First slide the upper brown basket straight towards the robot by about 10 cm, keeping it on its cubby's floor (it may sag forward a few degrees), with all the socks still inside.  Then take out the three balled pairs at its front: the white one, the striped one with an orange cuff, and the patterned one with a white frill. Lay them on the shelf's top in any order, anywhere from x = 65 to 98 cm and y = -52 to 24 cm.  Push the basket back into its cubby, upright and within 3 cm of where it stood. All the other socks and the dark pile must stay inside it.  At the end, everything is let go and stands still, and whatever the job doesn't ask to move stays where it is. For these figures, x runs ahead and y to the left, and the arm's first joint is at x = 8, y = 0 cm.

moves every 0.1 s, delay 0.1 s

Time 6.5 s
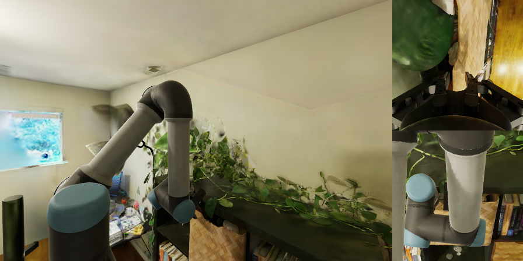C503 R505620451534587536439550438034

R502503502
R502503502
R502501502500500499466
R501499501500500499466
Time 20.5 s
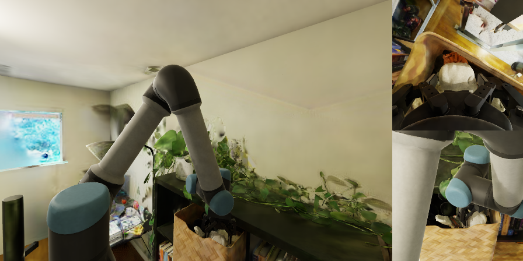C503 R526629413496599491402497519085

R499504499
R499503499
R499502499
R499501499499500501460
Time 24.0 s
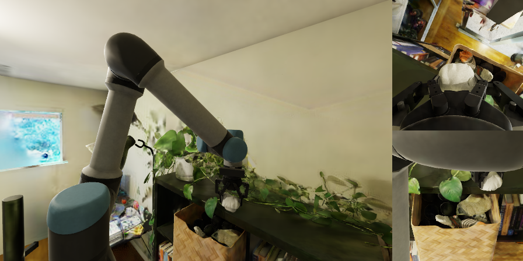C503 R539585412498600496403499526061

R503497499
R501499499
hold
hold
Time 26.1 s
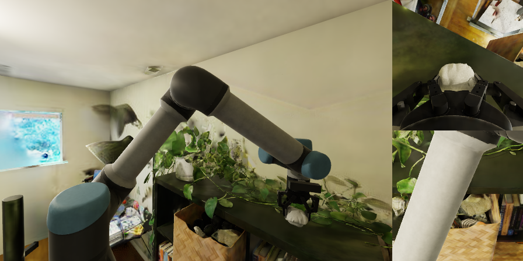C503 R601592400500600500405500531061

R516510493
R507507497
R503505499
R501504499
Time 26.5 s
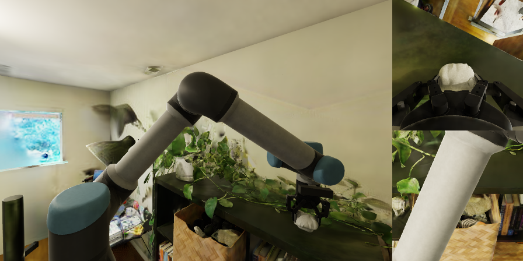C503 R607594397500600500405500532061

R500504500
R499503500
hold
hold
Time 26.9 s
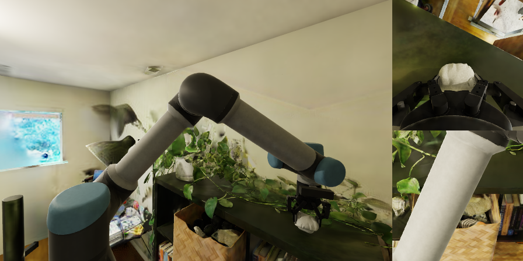C503 R607595397500600500405500532061

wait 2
R500503500
R500507500
R500510500
R500512500
R500510500
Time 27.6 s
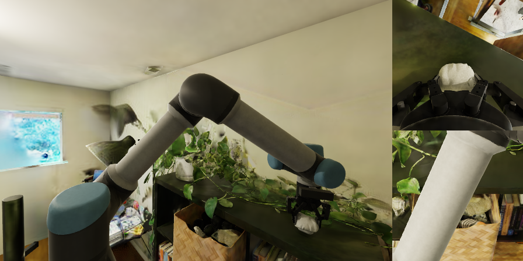C503 R607597397500600500405500532061

R500507500
R500505500500500500524
R499503500500500500524
R499502500500500500524
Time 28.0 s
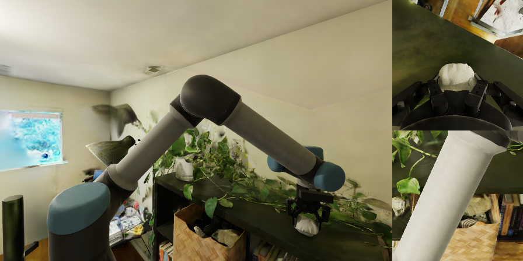C503 R607598397500600500405500532061

R499501500500500500524
R500500500500500500518
hold
hold
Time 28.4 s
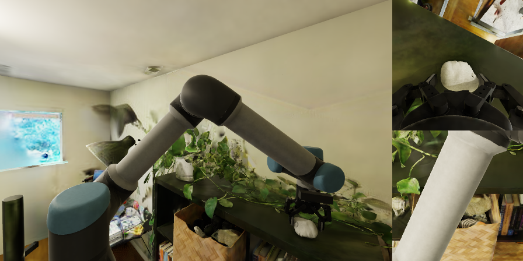C503 R607599397500600500405500532085

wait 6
R498490495
R496481489
R492467482
R489456477
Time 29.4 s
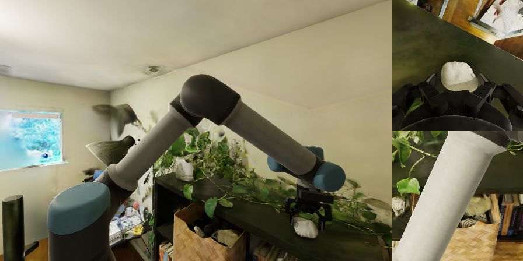C503 R607598396499600500405499532085

R481447478499499501500
R474441480498498502500
R465438486497497503500
R459436490496497504500
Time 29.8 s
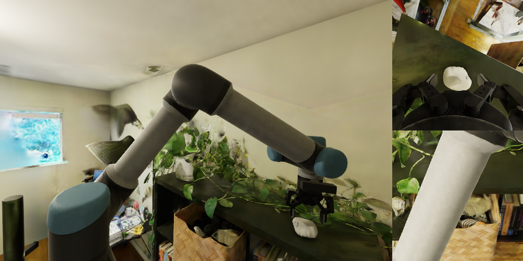C503 R603586392498600499405499531085

R466451494496497503500
R475465496497498502500
R485479498
R492489499
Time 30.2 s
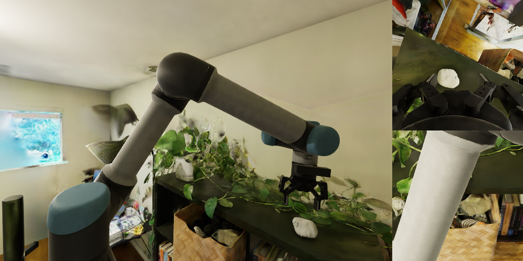C503 R595575390496600497404497529085

R495493500
R497496500
R498497500
R499498500
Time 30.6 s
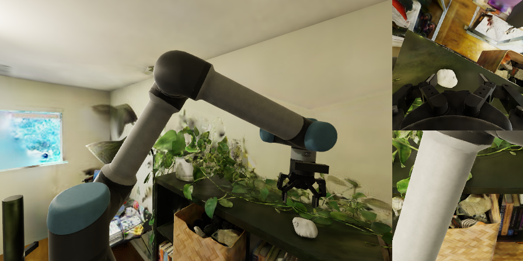C503 R594573389495600496404497529085

hold
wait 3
R494505505
R476517518500499502500
R449533536499498503500
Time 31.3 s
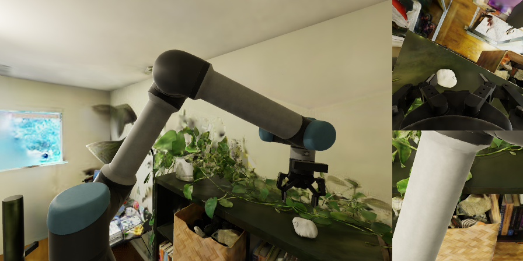C503 R593572390496600496404497528085

R417550553497497505500
R386563563496496506500
R403552551496497505500
R385556548495496505500
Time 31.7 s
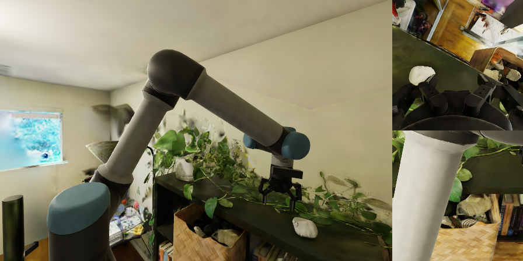C503 R576583401492599494404494526085

R374557541495496505500
R398544530496497504500
R392544524495497504500
R399538517495497504500
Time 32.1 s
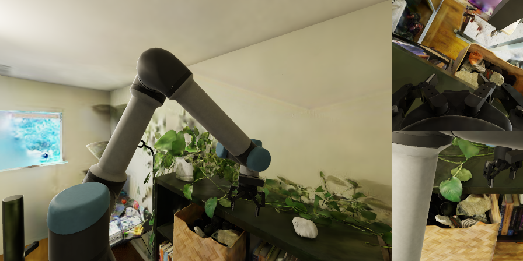C503 R549596411488599490403491523085

R415531511496497503500
R438522507497498502500
R462513503
R480507501
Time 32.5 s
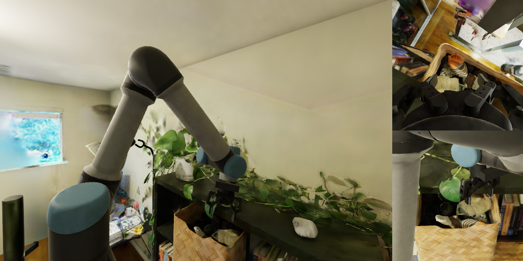C503 R528603414486598486403489521085

R491503501
R496502500
hold
hold
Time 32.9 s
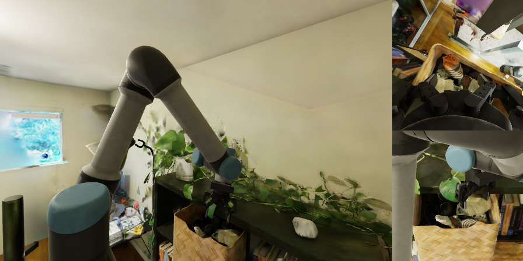C503 R525605415485598485403489521085

hold
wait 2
R501505500500500500495
R501511500500500500495
R501514500500500500495
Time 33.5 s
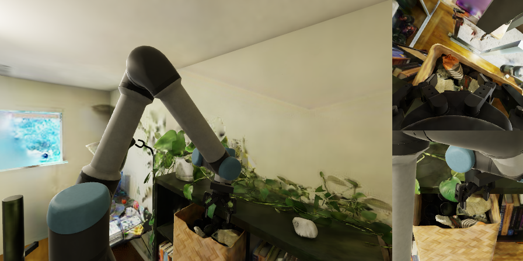C503 R525605415486598485403489521085

R500519500
R500522500
R500522500
R500523500
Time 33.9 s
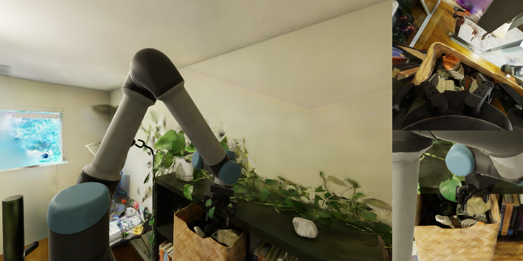C503 R525608415486598485403489521080

R499524500
R499522500
R499523500
R499524499
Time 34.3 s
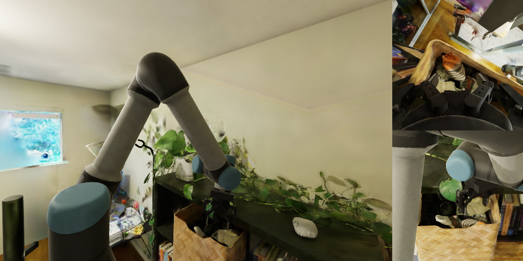C503 R525613415486598485403489521080

R499522499
R499523499
R499524499
R499523500
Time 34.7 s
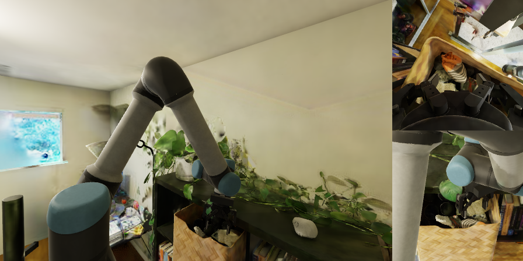C503 R525618415486598485403489521080

R499524500
R499524500
R499522499
R499523499
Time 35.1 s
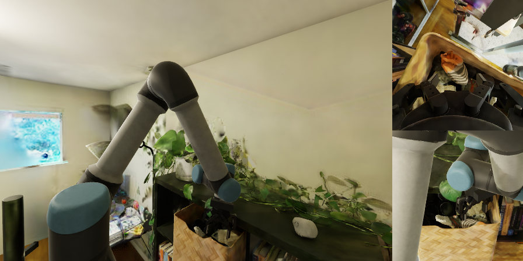C503 R525623415486598485403489521080

R498523499
R498521499
R498520499
R498519499
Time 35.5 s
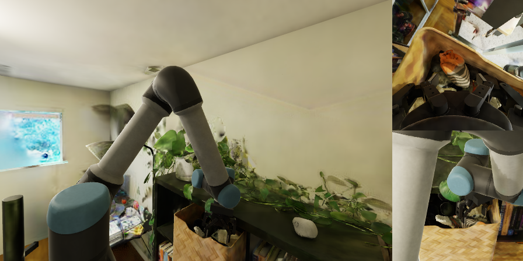C503 R525628415486598485403489521080

R498516499
R498515499
R498514499
R498514499
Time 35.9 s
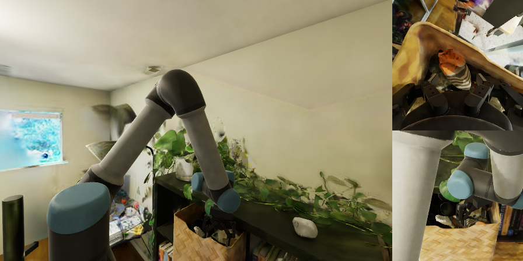C503 R525631415486598485403489521080

R498512499
R498512499
R498511498
R498511498
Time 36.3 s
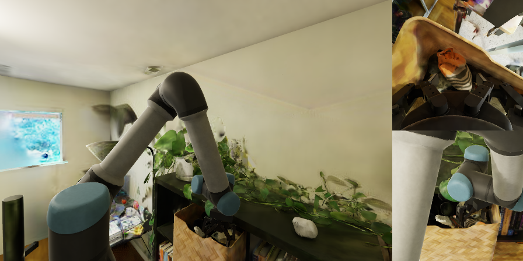C503 R525634415486598485403489521080

R498510498
R498510499
R499508499
R499508499
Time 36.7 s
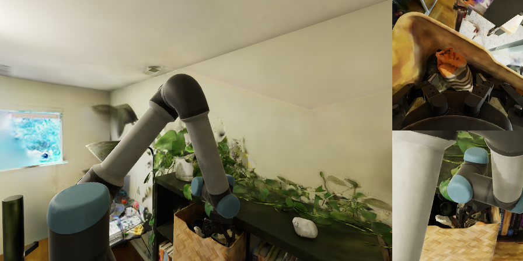C503 R525636415486598485403489521080

R499507499
R499507499
R499507499
R499507499
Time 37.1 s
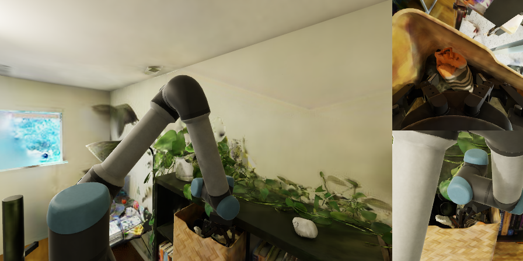C503 R525637415486598485403489521080

R499507499
R499507499
R499506499
R499506499
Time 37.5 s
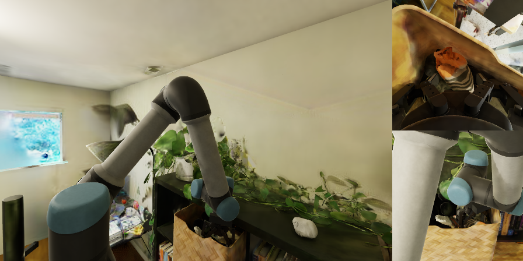C503 R525638415486598485403489521080

R500505499
R500504499
R500503499500500500460
R500502499500500500460
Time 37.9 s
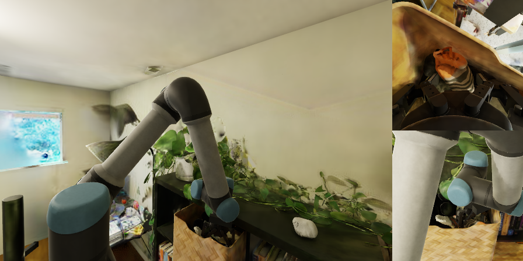C503 R525639415486598485403489521080

R500501499500500500460
R500500499
R500499499500500501460
R500498500500500501460
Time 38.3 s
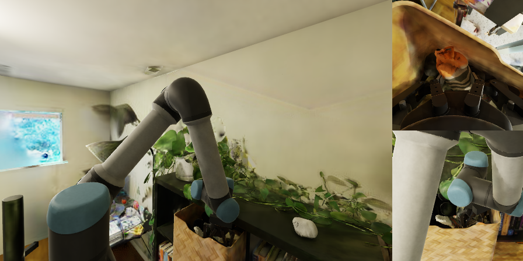C503 R525639415486598485403489521055

R500498500500500501460
R500498500500500500460
R500498501500500500460
R500498501
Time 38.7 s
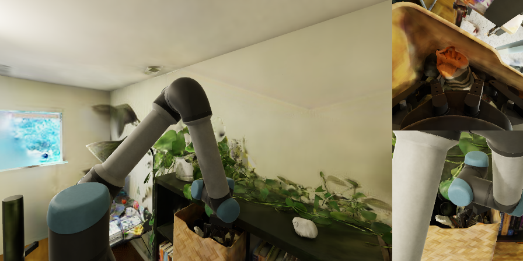C503 R525639414485598485403489521054

R500498501
R500498501
R500498501
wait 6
R501489501
R502477502
R503461503
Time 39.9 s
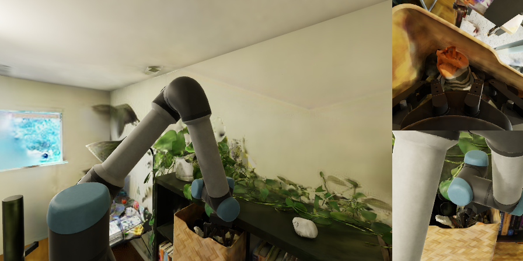C503 R525638415486598485403489521053

R504450503501502499490
R503435503501504498490
R503424503502506497490
R504416502502507497490
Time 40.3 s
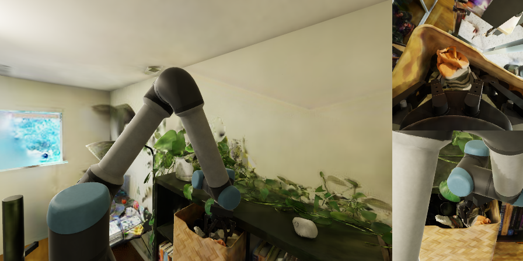C503 R525627415486598486403489522052

R504411501503508496490
R515411501503511495490
R525412500504512494490
R524434500503510495490
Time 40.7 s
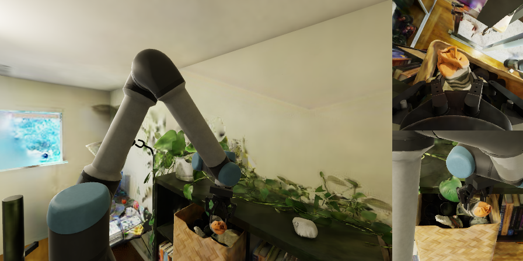C503 R527606416488599489404492528052

R533437500504512495490
R540438499504513495490
R534452499504511496490
R526465499503508497490
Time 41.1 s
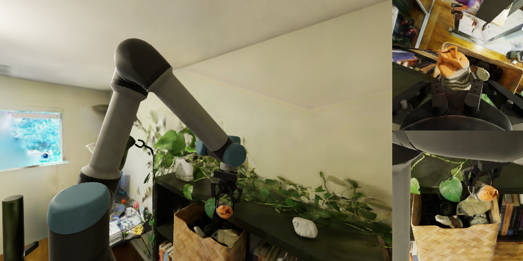C503 R534590416491599493407495537051

R516479499502505498490
R509489499
R506495499
R504498499
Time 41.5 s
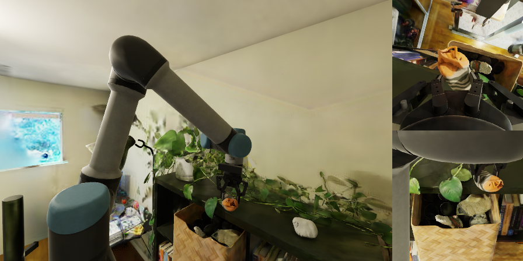C503 R539584416493600495409496542051

R502500500
hold
hold
R498502500
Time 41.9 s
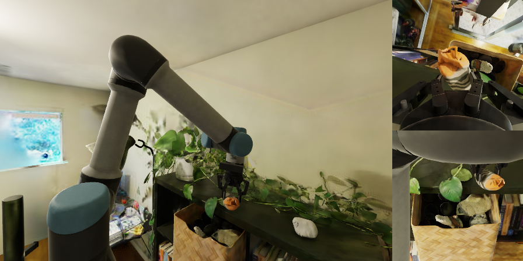C503 R540583416493600495410496543051

R498502500
R498502500
R498502500
R499501500
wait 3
R511502501
R540506504501503498490
R580514506502507497490
R618523505503510495490
R603521503503509496490
R616528499503510495490
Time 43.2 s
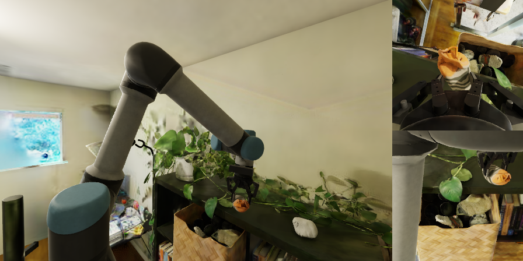C503 R554586418495600497411497546051

R612532495503510495490
R598530493503509496490
R572523494502507497490
R546515495502505498490
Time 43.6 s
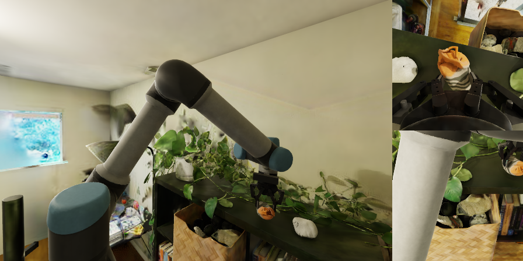C503 R580593417498600499415499552051

R526508497501503498490
R514503498
R508501499
R505499499
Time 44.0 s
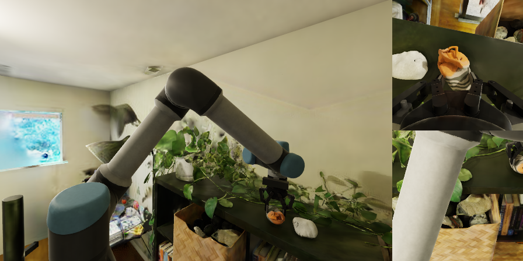C503 R588596416500600500416500554051

R503499499
R502499499
hold
hold
